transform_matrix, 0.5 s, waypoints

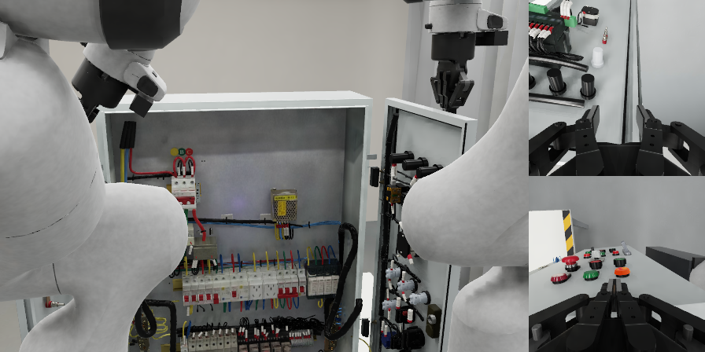R 388 -363 394, -3 -3 -100, -100 2 3, 1. L 303 325 370, 7 58 -81, -100 -1 -9, 43. Camera -502 107 547, 95 -13 -27, -13 -99 0
right matrix: -0.014 -1.000 -0.028 0.388 -0.999 0.015 -0.030 -0.363 0.030 0.027 -0.999 0.394; gripper: 0.001
left matrix: 0.059 -0.996 0.066 0.303 -0.816 -0.010 0.578 0.325 -0.575 -0.088 -0.814 0.370; gripper: 0.043

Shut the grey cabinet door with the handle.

right matrix: -0.020 -1.000 -0.005 0.379 -1.000 0.020 -0.005 -0.259 0.005 0.005 -1.000 0.394; gripper: 0.000
left matrix: 0.093 -0.993 0.077 0.292 -0.818 -0.032 0.574 0.303 -0.568 -0.116 -0.815 0.402; gripper: 0.085
